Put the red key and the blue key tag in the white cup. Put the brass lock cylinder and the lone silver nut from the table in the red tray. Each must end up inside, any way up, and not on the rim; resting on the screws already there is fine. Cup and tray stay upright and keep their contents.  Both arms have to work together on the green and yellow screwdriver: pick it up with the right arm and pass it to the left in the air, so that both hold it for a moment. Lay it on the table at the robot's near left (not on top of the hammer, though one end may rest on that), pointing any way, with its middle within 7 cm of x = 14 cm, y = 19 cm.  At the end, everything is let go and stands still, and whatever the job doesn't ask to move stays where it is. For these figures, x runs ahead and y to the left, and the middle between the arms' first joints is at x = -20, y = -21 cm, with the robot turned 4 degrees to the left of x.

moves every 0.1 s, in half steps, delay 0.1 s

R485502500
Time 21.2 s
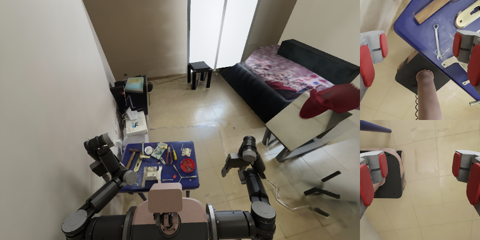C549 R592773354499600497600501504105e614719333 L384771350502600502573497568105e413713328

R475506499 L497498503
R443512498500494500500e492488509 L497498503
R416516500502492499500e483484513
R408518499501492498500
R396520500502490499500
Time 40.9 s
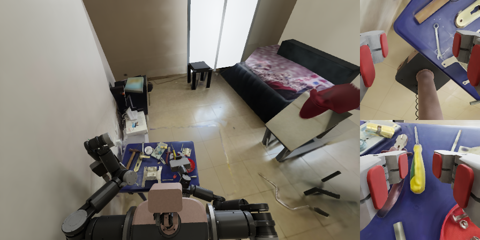C549 R487802409478562575597507522044e558756303 L384771350502600501574498568106e413713328

R512514492
R509518495500500500506
R503512497
R502504499
hold
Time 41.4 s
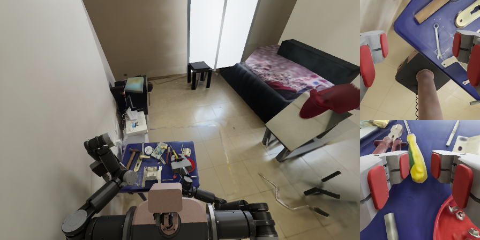C549 R489805408478563575597507522044e560758300 L384771350502600501574498568106e413713328

hold
hold
hold
hold
hold
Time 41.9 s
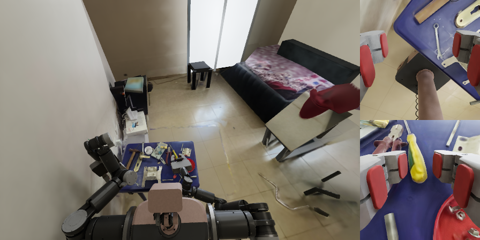C549 R489805408478563575597507522044e560758300 L384771350502600501574498568106e413713328

hold
R500500500500500500505
hold
hold
hold
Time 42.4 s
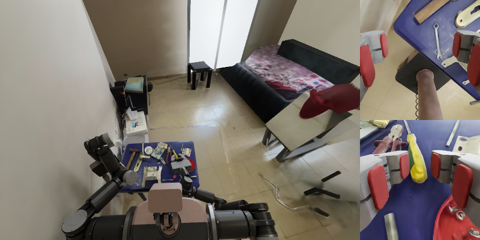C549 R489805408478563575597507522044e560758300 L384771350502600501574498568106e413713328

R500500500500500500478
R499502502500500500475
R499502502
R499504504
R499504504
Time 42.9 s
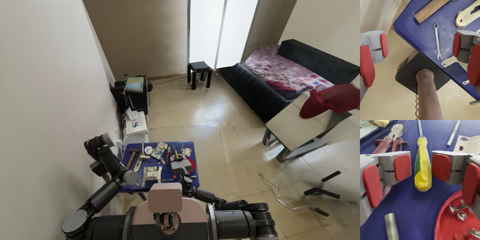C549 R489806408478563575597507523021e560758300 L384771350502600501574498568106e413713328

Re492502488
R499478498500500500505e488500487
R500458494
R499450496
R499448496
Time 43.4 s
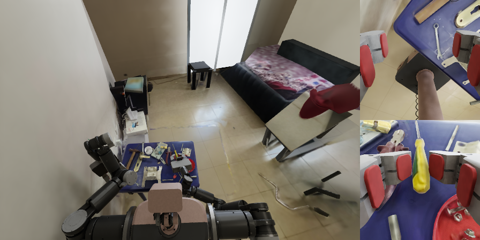C549 R489800408478563575597507522020e558758299 L384771350502600501574498568106e413713328

R499468498
R498490501
hold
hold
R499484498 L511500509501500498460
R497470497501498502500 L523498520502502493460
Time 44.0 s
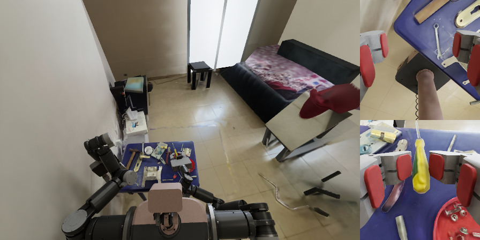C549 R489795407478563575597508522020e557757300 L384771350502600502573497568081e413713328

R480452483498486509500 L547492544506504486489
R470438471498476513500 L567488563509504481479
R464444465498470515500e539512517 L581486574509504476506
R463456461497468518500e549512523 L584486577511506474500e485484507
R463460461497466518500 L585486579511506474500e474498510
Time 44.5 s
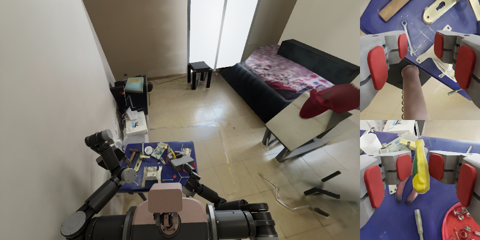C549 R481781399455560566588519543020e562758302 L403768367522597509574477563040e414707328

R461462462497466518500 L580486578511506476507
R475472472498476513500 L586492570511506474500
R484482482498486509500 L593496566510506472500
R491492492499494504500e524498518 L598504556512506469506
Re520496517 L602510548513506467500e500544494
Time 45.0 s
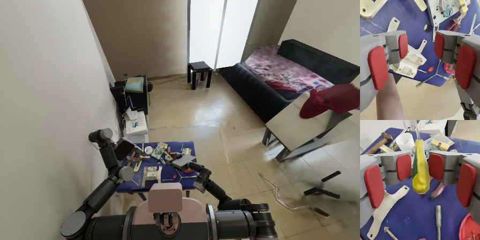C549 R475776393438556554576528558020e569759305 L424766385543589517569456557049e411708329

L608516538515506466500e505560488
L607522530515508466506
L604522527513506467500
L599522524511506467500
L572516516508504477506e495548485
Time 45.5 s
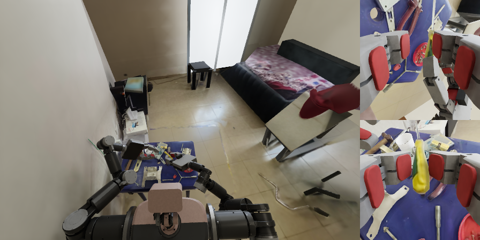C549 R475776393438556554576528558020e572759307 L454770396571566525552427545049e413721325

L542512508502502487500e488542489
L518508503
L504504499
hold
hold
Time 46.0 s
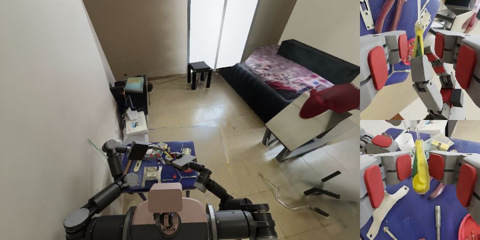C549 R475776393438556554576528558020e572759307 L460771397576561525548423543043e413726323

hold
L500500500500500500505
hold
hold
L500500500500500500507
